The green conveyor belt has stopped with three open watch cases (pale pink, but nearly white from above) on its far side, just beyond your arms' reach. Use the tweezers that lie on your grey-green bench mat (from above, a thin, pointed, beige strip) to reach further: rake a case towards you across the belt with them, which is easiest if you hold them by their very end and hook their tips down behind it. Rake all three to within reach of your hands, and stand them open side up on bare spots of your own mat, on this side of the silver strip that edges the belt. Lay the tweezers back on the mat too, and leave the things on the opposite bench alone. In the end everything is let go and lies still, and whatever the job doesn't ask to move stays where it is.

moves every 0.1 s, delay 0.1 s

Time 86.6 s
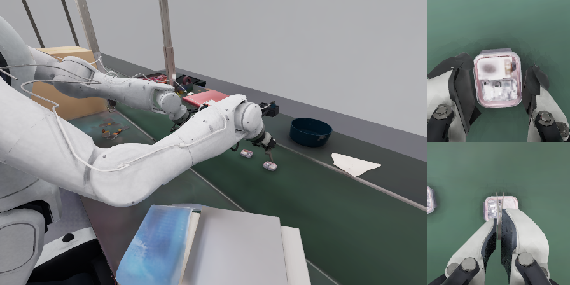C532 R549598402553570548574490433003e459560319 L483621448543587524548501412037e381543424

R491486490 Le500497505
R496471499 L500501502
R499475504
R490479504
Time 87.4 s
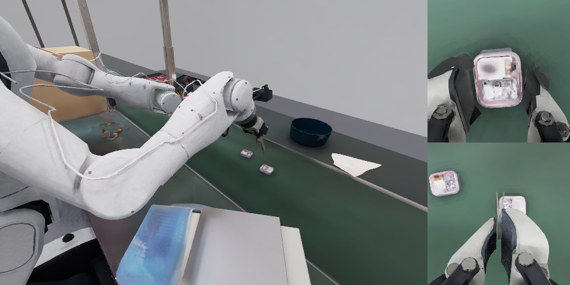C532 R539585400551572547574491433003e459560314 L483621447542588524548501412037e381542424

R482484504
R489491501
R492494501
R491494500
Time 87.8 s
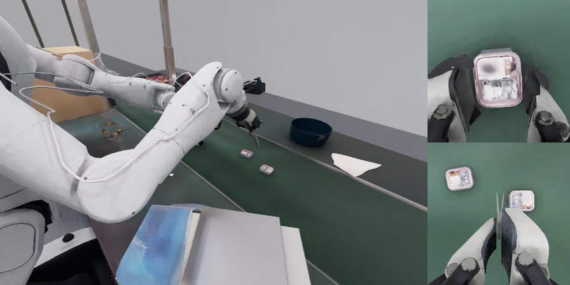C532 R534580401551572547574491433003e458561313 L483621447542588524548501412037e381542424

R490493501
R492495501
R494496500
R494496500e505494493 Le498500505
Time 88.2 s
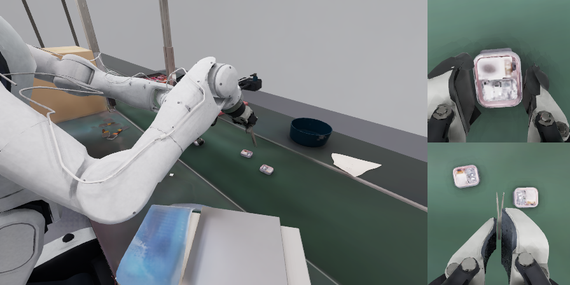C532 R531577401551572547574491433003e458561313 L483621447542588524548501412037e381542424

R494497500e506493492 Le498500505
R496496501
R495496502
R496497501
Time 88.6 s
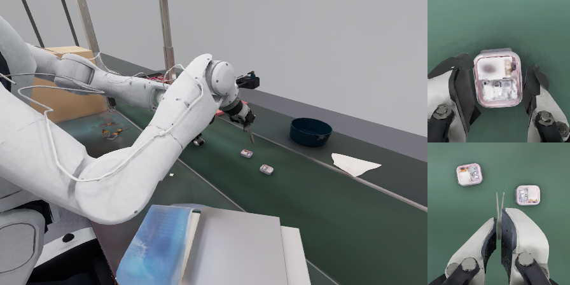C532 R529576401551572547574491433003e459559311 L483621447542587524548501412037e382541425

R498499500e502497497
hold
hold
hold
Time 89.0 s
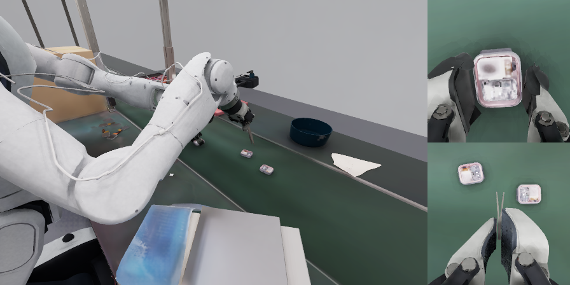C532 R528575401551572547574491433003e459559310 L483621447542587524548501412037e381542426

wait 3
R489504498503501503497 L492487501
R478508497507502507497 L486474500
R480509496506502506497 L491474498500502498490
R478510495506502507497 L485484495500503498490
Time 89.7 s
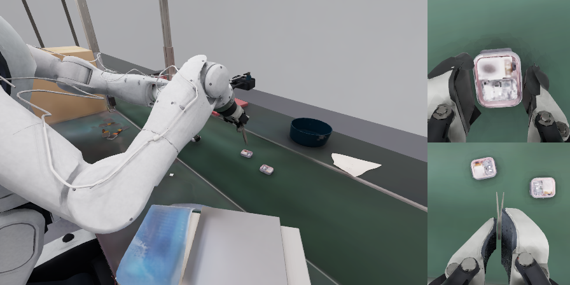C532 R523577401548572550573499432003e457561307 L479615448541588524549501413037e375545434

R471511495509503510497e489507478 L472492496501503499490
R467514494510503511497e486508475 L466497496501503499490
R468514493509503510497 L466498494500503499490
R468514493509503510497 L466499494
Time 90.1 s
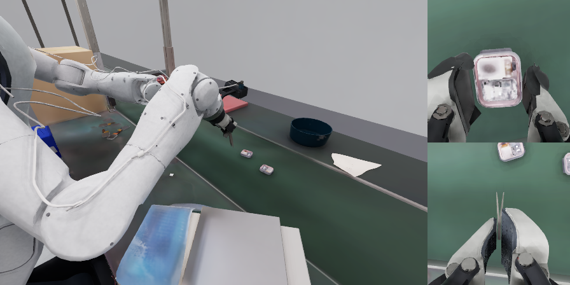C532 R511580399540571558569518430003e452565300 L468612447543588523547501411037e363549445

R467514494510503510497 L466499495500503499490
R467514494510503511497 L466499495500503499490e466514511
R466515494509502511497 L465499496500502500490e466514508
R467514494509503511497 L465500493499502500490
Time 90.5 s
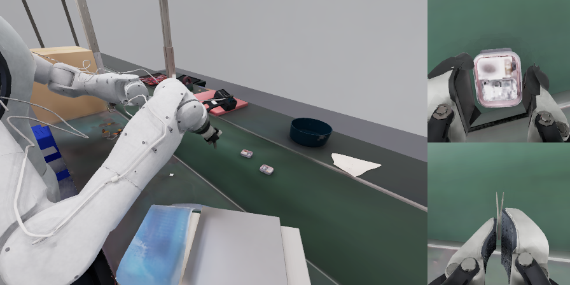C532 R498585398532567567562538431003e441571293 L453612446543588522544501410037e350554452

R467514493510503511497 L466499495
R467513493510503511497 L466499496500502499490
R467514493509503511497 L465499495500503499490e464508503
R467514494510503511497 L465499496e463509500
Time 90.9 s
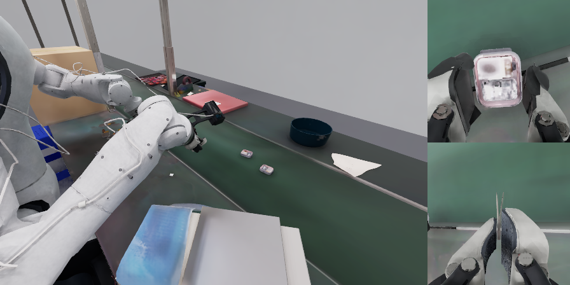C532 R485589395525561575552556436003e426576289 L439612445544588521542501409037e336556455

R467514494510503511497 L465499494499502499490
R467514493509504512497 L467499495
R467513493509503511497 L469498496500502499490
R467513493510503511497 L473499497
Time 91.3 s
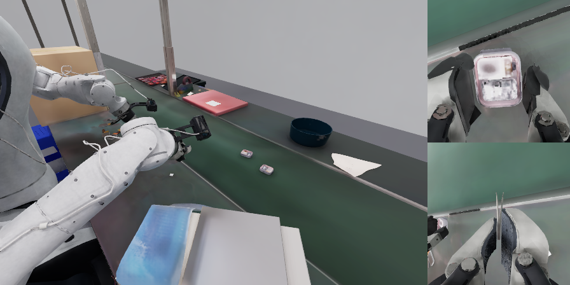C532 R472593394520553582540572444003e409578286 L425612443544588519539500408037e322558456

R467514493510504511497 L477500498e474505493
R467515493509504511497 L481503497500501500490e478508490
R467514493509503512497 L484507496
R470513493509503511497 L488508498
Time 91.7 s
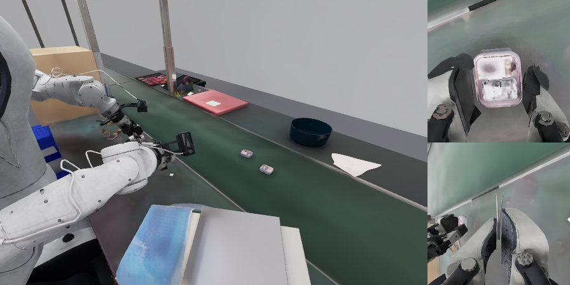C532 R459597391516543589526585454003e392577284 L416614442544588519538500408037e313558454

R472513493508503510497 L492508499
R476514494506502509497 L495508499
R479513495505502508497 L496507499e492507490
R483513496504502506497 L497508499e492508489
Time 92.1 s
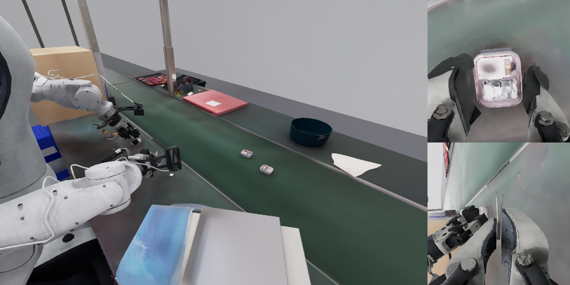C532 R449601389514534593513592464003e380573283 L412617442545587519538501407037e309559453

R486513497503502505497 L497508498
R492509498502501503497 L499504500
R495509499
R497510499
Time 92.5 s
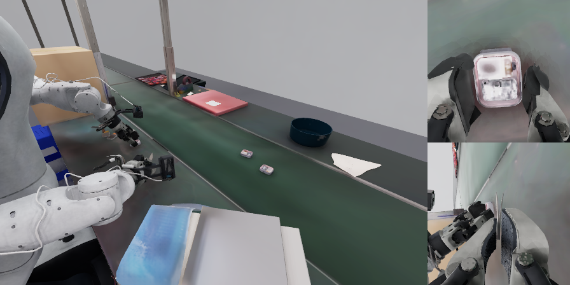C532 R445605388514531594508594468003e375571283 L411619441545588519538500408037e307561450

R497509499
R498508499 Le498505494
R498508500500500501497 Le498505493
R499507500
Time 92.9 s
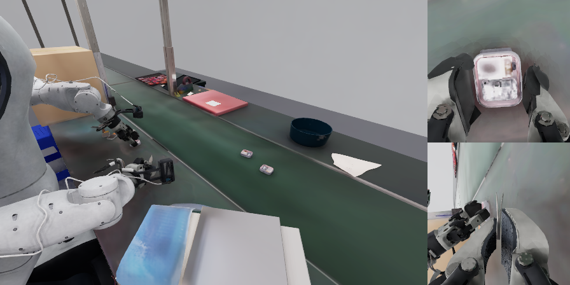C532 R444608388514531594508594468003e375571283 L411619441545587518538500407037e307562450

R500506500
R500507500
R500506500
R499503500
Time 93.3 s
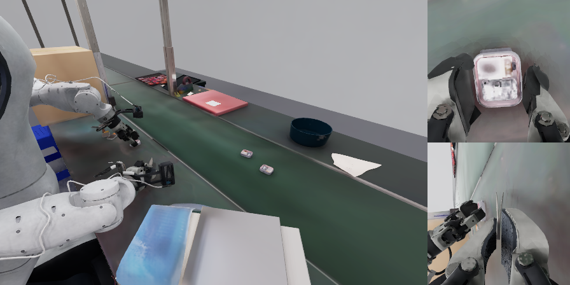C532 R444610388514531594507594468003e375571284 L411619441545587518538500407037e306562449

hold
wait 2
R500501500500500500517 L501501501501501500524
R500501500500500500517 L501501501501501500524
R500501500500500500513 L501501501500500500520
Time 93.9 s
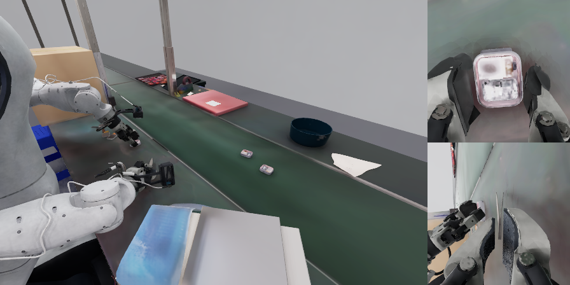C532 R444611388514531594507594468011e375571284 L411619442545587519537501407047e306562449

hold
hold
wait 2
R501499493 L501484500502500495500
R503499486 L501469500504500491500
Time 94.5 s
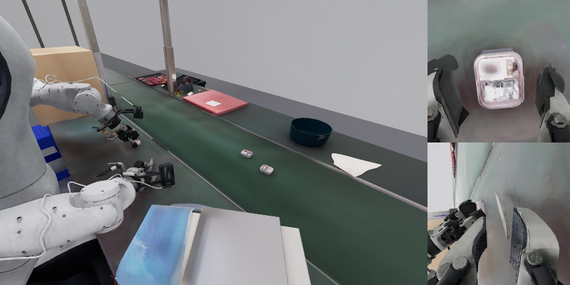C532 R444611388514531594507595468019e375571284 L411619442546587519538501407059e306562449

R503500487 L499474500503500493500
R503494488 L493477506502501494532e479494497
R502487487 L487473513503502492532e469489498
R502489488 L488478512503501493520
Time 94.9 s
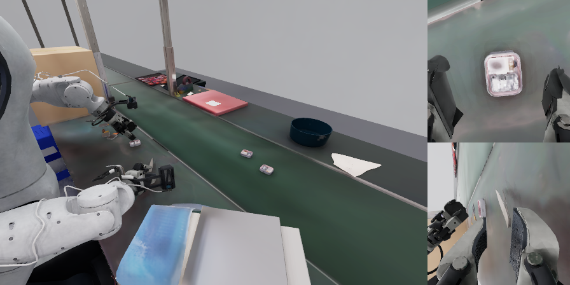C532 R445609383514531594507595468019e375570281 L410608444555580522537500407078e299559449

R507481497497499498540 L482479515501501497500
R512470503495499497540 L477475521500503498500
R518475512494498494540 L478472526502503497500
R521491517493497493540 L479475523502502498500
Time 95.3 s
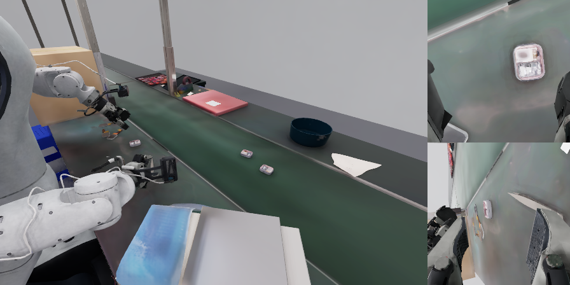C532 R449601383514536592509592463057e378570280 L403598451561576521534499406090e288550451

R517498516494497494528 L483481517
R519500518493497494513 L491490509
R523503522490497493500 L497498501
R526502525490496492500 L499500498
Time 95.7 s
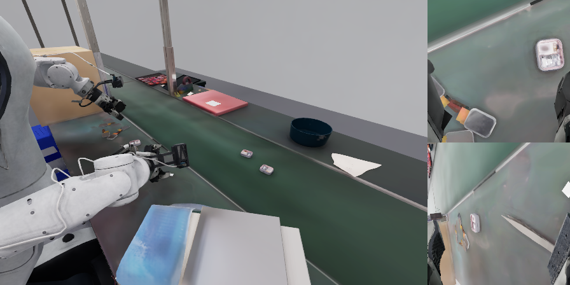C532 R457602389515545588518586453091e389575283 L398592457562575522533500406090e281540454

R526501524490496492500
R528502523490496492500
R529502523490496492500
R530503521489496492500
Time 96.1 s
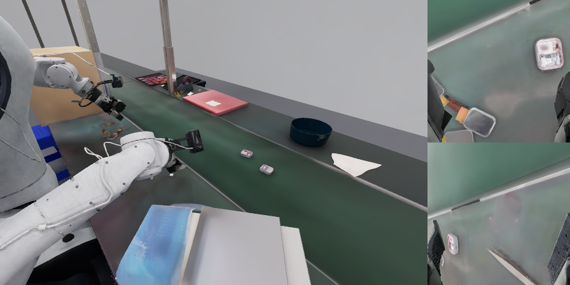C532 R468603399516557581530575441091e407580290 L398592457562575522533500405090e281540454

R530502520490496492500
R531502519490497492500
R532503518489497492500
R532502517490497492500
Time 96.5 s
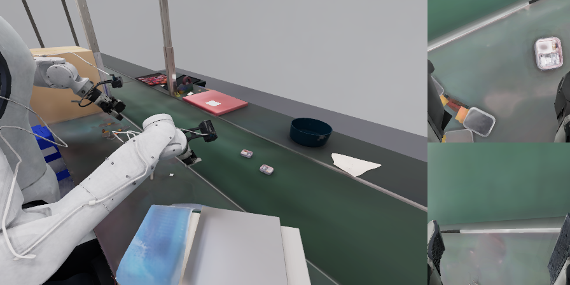C532 R480606407520566572541561432091e424580299 L398592456562575522532500405090e281540454

R533502515490497493500e532492526
R534503513490497493500
R535502514490497493500
R534502512490497493500
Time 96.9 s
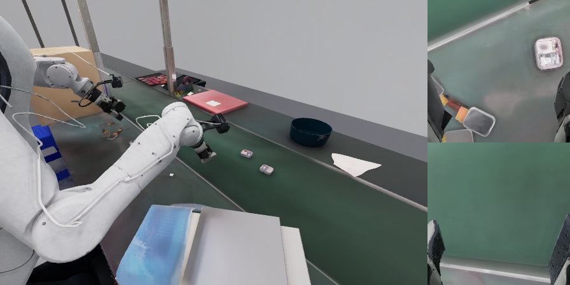C532 R493608413524574563550546426091e437577309 L398592456562575522532500405090e281540454

R535502511490497493500
R535503510490498493500
R535502510490498493500
R532502509491497494500
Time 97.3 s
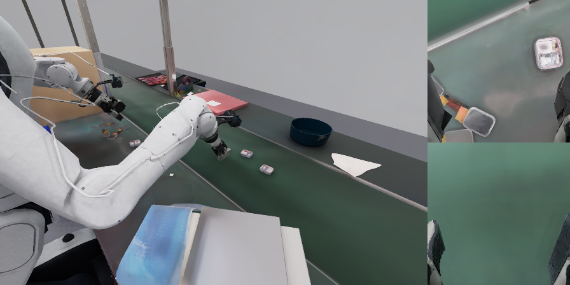C532 R507610417530580552557529423091e447571319 L398592456562575522532500405090e281540454

R531502508491498494500
R528502506492499495500
R524501506494498496500
R521500505495499496500
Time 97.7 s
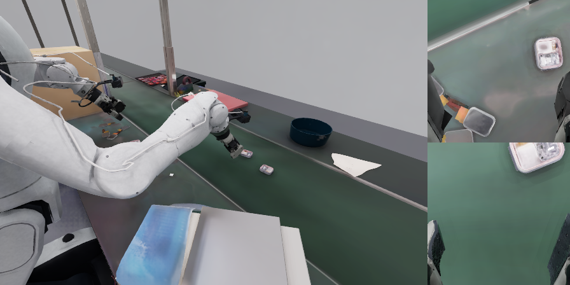C532 R518611420535583544561515422091e453564328 L398592456562575522532500405090e281540454

R518501504495499497500
R510500503497499498500
R509500502498500498500
R509501502497500499500
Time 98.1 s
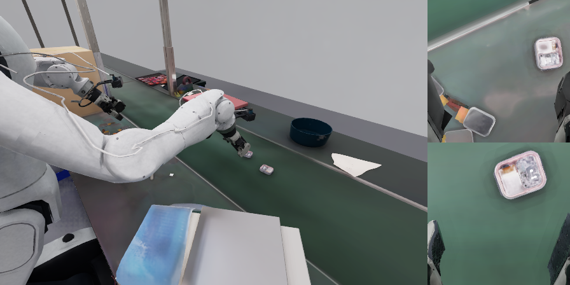C532 R525611422538583539563508423091e456560333 L398592456562575522532500405090e281540454

R507501502
R506499502499500499500
R506500501498499498500
R506501501
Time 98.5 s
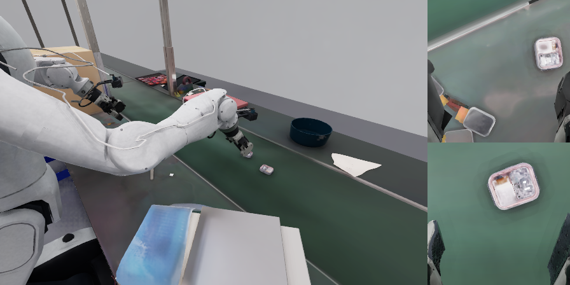C532 R527612422540584537563504423091e456558337 L398592456562575522532500405090e281540454

R506500501499500499500
R507500501498500499500
R506500501
R503500501
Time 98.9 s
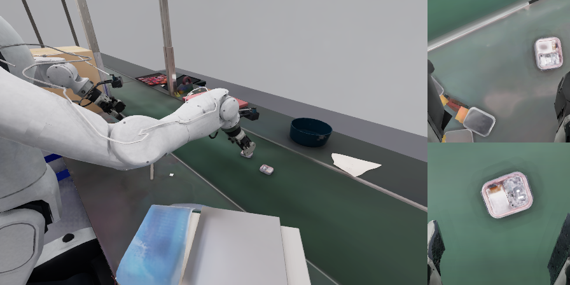C532 R530612423541584535564502423091e457556339 L398592456562575522532500405090e281540454

hold
hold
hold
hold
R504503502500493500487
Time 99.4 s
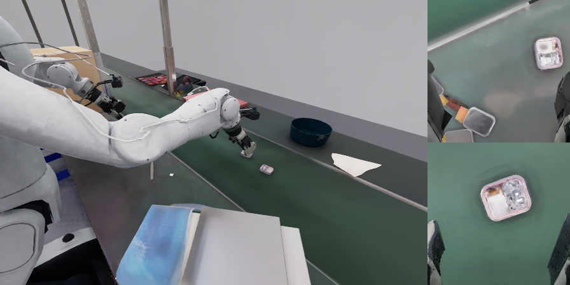C532 R530612423541584535564501423091e457555340 L398592456562575522532500405090e281540454

R508507504500485500487
R510509502500485500492
R510509501500488500500
R505505501499494500500
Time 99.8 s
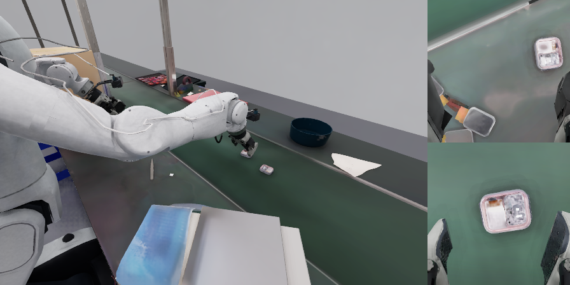C532 R533615424533584543578501437079e459551342 L398592456562575522532500405090e281540454

R503505501499496500500
R502506502500495500500
R502506499
R502505499
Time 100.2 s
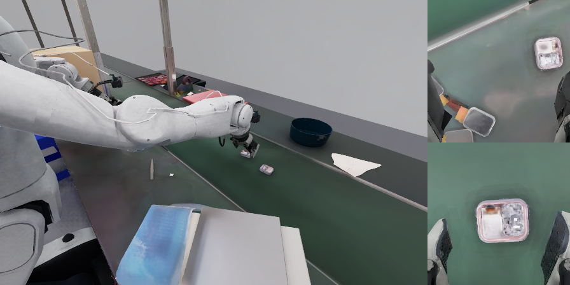C532 R534617425530584545582501443079e460548345 L398592456562575522532500405090e281540454

R501506501
R500505500
R500505500
R500506500
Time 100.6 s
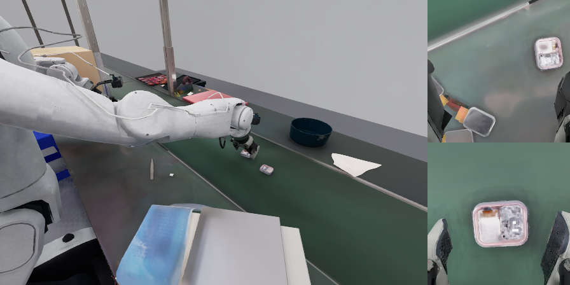C532 R534619425530584545582501443079e459546347 L398592456562575522532500405090e281540454

R499505499
R500502500500499500460
R500500500500499500460
R500500499500500500460
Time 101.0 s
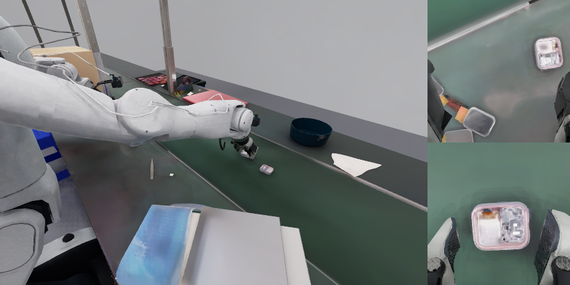C532 R534621425530584545583501444056e459545348 L398592456562575522532500405090e281540454

R499500500500500500460
R500502498500500501460
R500501499500500500460
R501501499500501500460
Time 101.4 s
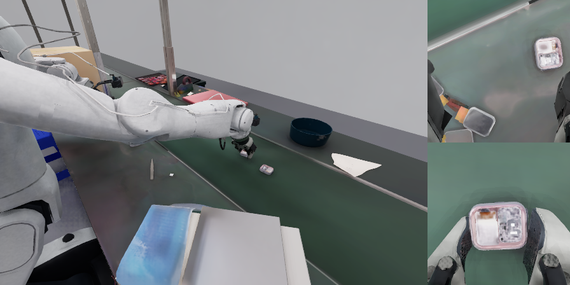C532 R534621425530584545583501444045e459545348 L398592456562575522532500405090e281540454

hold
hold
hold
hold
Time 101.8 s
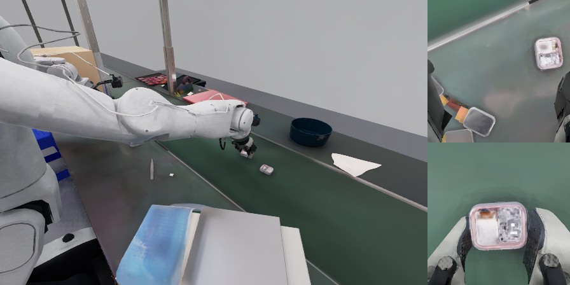C532 R534621425530584545583501444045e459546347 L398592456562575522532500405090e281540454

R494486496
R493484495
R490474495
R479480490500502500490
R473486488501503499490
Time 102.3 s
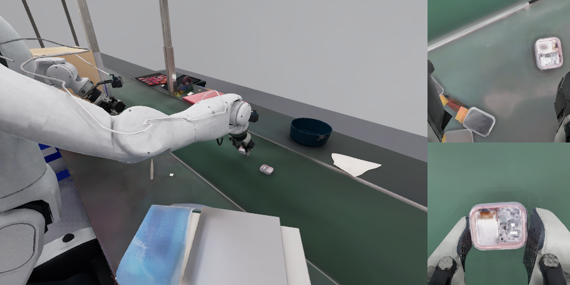C532 R531614422530585544581501442045e460553338 L398592456562575522532500405090e281540454

R468497486501502500490
R468500485500503500490
R468500484500503500490
R468500485500502499490
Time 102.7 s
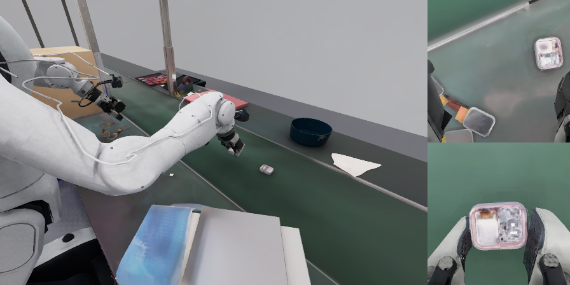C532 R519612416533584542578501437045e456562324 L398592456562575522532500405090e281540454

R470500483500503499490
R470500482501503500490
R471499480501503500490
R472500479500503500490
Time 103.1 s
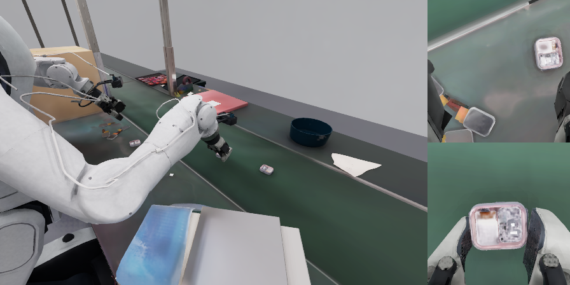C532 R507612409535584541575501433045e452567313 L398592456562575522532500405090e281540454

R472500479500503500490
R473499478500503500490
R474499476500503500490
R475500476500504500490
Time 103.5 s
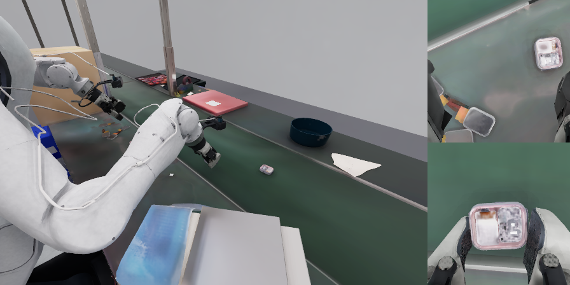C532 R496612399537584539571501429045e448569302 L398592456562575522532500405090e281540454

R476500475500504500490
R476500474500503500490e494493470
R479500475500503500490e495492471
R480500477500502500490
